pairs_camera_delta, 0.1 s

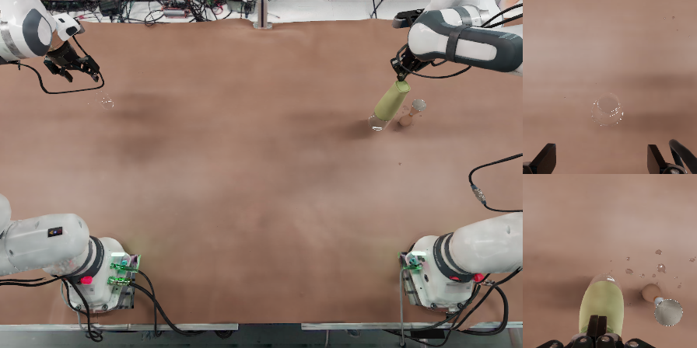R 435 -301 956, 1 35 94, 98 -19 6, 0. L -599 -319 1049, 0 35 94, 100 -1 0, 81. Camera 1043, 0 -34 -94

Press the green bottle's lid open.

R: position x=-2 y=-2 z=+2 rotation rx=+0.0 ry=-0.1 rz=+0.1 grip=-1 | L: grip=-1
